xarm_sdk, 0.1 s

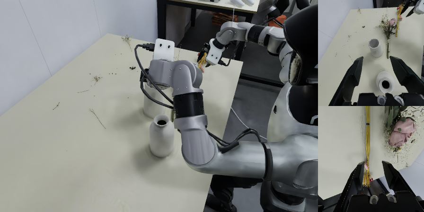R 305 -377 83, 44 1 -90, 89 13 44, 38. L 369 -26 231, 38 -67 -64, -92 -34 -20, 60. Camera 172 432 606, 28 -66 -70, -92 -38 0
right.set_servo_cartesian([305.4, -377.4, 82.9, 153.8, 3.0, 96.9])
right.set_gripper_position(397)
left.set_servo_cartesian([369.3, -26.4, 230.8, -163.0, -48.0, -82.3])
left.set_gripper_position(622)

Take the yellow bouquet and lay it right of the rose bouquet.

right.set_servo_cartesian([302.3, -383.1, 83.3, 153.9, 3.3, 95.8])
right.set_gripper_position(420)
left.set_servo_cartesian([370.2, -28.0, 234.3, -161.8, -48.2, -83.4])
left.set_gripper_position(626)
